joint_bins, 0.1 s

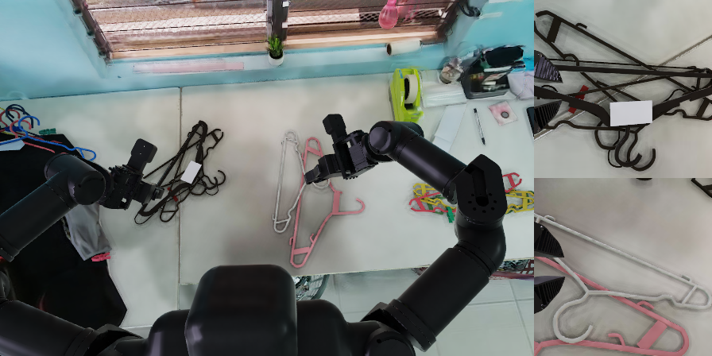R joints 74 -128 -63 -88 -136 55 -11, 465 -193 97, 8 43 -90, 24 -88 -40, 19. L joints 70 116 66 -109 113 57 24, 461 265 106, 31 -15 -94, -50 -87 -3, 18. Camera 25 -39 1162, 39 -2 -92, -7 -100 -1

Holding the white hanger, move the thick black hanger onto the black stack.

128 128 128 128 128 128 128 55 127 128 128 127 129 128 128 50
